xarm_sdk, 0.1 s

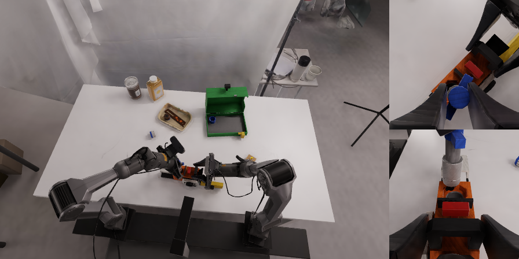R 201 -20 100, 9 89 -44, 100 -10 0, 52. L 204 56 177, 31 -40 -86, -78 -62 1, 19. Camera -150 -30 1059, 51 2 -86, 6 -100 1
right.set_servo_cartesian([200.6, -19.6, 99.6, -179.7, -63.9, 84.1])
right.set_gripper_position(443)
left.set_servo_cartesian([204.1, 55.9, 176.6, 179.4, -30.5, -51.1])
left.set_gripper_position(160)

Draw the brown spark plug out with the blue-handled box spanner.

right.set_servo_cartesian([199.5, -20.5, 97.5, -179.5, -62.9, 83.7])
right.set_gripper_position(93)
left.set_servo_cartesian([208.0, 56.2, 186.4, 180.0, -32.1, -51.9])
left.set_gripper_position(0)
